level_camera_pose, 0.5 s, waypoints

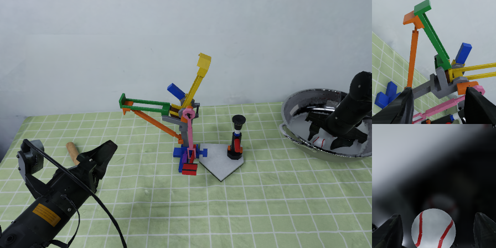R 355 518 432, -4 98 21, 85 14 -50, 53. L -179 345 280, 39 9 91, 52 -84 -14, 38. Camera 547, -5 70 71, 100 7 0
R589629358496598521585514450053 L455586320539509591552416486038

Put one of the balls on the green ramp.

R588629358495598521586515451013 L456586320540509591552416486040
